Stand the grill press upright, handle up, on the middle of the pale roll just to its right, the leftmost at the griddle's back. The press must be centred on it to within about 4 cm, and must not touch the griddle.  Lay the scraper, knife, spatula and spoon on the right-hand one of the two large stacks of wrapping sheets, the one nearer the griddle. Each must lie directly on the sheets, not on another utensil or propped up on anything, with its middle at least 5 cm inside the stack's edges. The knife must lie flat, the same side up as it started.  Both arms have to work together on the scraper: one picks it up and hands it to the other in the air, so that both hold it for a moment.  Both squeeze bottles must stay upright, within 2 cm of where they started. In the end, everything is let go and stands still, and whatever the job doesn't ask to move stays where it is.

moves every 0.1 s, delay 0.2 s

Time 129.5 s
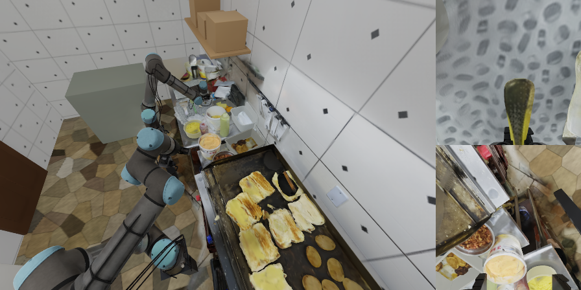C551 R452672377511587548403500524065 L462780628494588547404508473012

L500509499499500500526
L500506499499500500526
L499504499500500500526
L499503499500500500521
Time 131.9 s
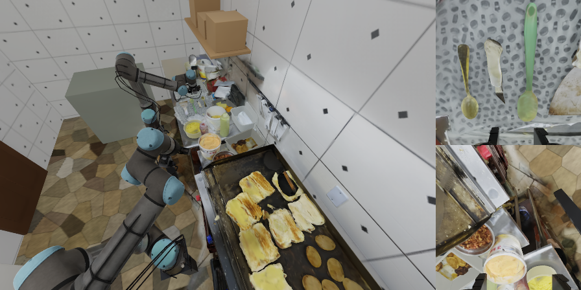C551 R452672377511587548403500524065 L439746611494588547404508473038

hold
hold
hold
hold
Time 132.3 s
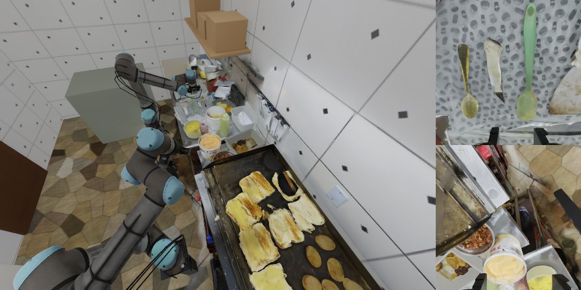C551 R452672377511587548403500524065 L439745611494588547404508473038

hold
hold
hold
hold
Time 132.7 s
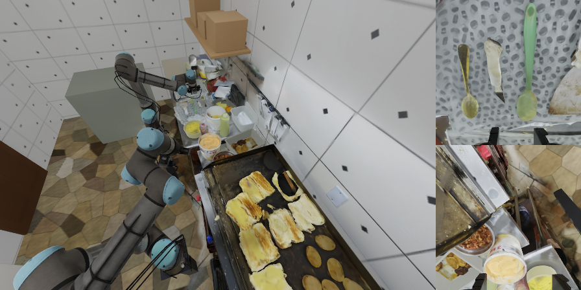C551 R452672377511587548403500524065 L439745611494588547404508473038

hold
hold
hold
hold
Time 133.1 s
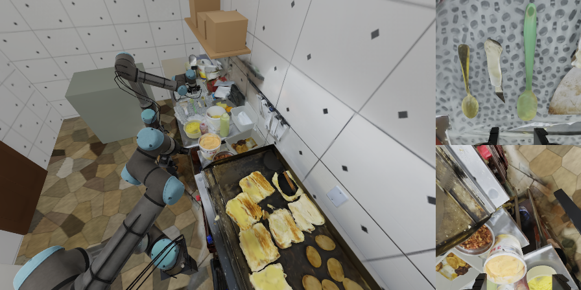C551 R452672377511587548403500524065 L439745611494588547404508473038

hold
hold
hold
hold
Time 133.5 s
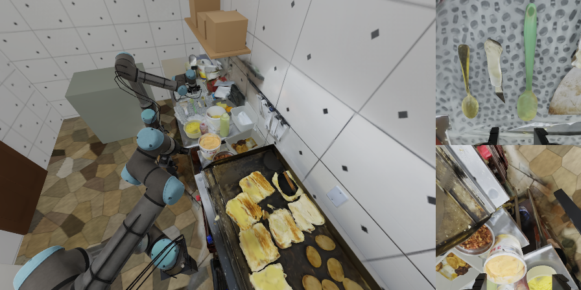C551 R452672377511587548403500524065 L439745611494588547404508473038

done
